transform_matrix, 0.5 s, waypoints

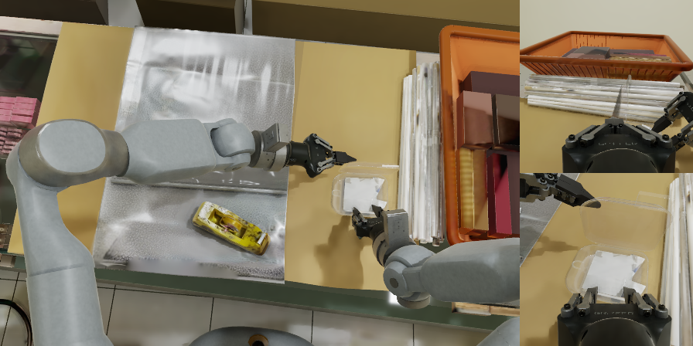R 436 -218 26, 61 15 -78, 23 -97 0, 40. L 517 -175 116, 16 -89 -42, -99 -17 0, 0. Camera 103 -9 1155, 33 3 -94, 10 -100 0
right matrix: 0.757 0.235 0.610 0.436 0.183 -0.972 0.147 -0.218 0.628 0.000 -0.778 0.026; gripper: 0.040
left matrix: 0.070 -0.985 0.156 0.517 -0.418 -0.171 -0.892 -0.175 0.906 -0.002 -0.424 0.116; gripper: 0.000

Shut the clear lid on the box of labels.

right matrix: 0.765 0.233 0.600 0.428 0.184 -0.972 0.143 -0.220 0.617 0.000 -0.787 0.033
left matrix: 0.069 -0.987 0.148 0.488 -0.414 -0.164 -0.896 -0.179 0.908 0.001 -0.420 0.112
